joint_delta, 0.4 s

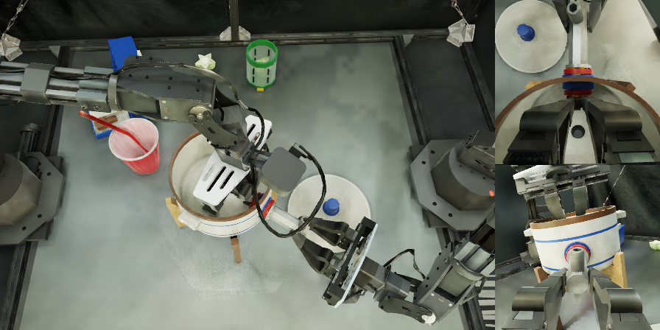R joints 54 21 39 -93 89 -18, -128 -104 157, 54 84 0, 82 -53 -19, 22. L joints -7 17 -11 -9 69 32, -74 -23 186, -18 -28 -94, -84 55 0, 7. Camera -317 -14 778, 44 -1 -90, -3 -100 0

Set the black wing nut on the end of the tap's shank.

R500498495500499683478 L500500499500499499493
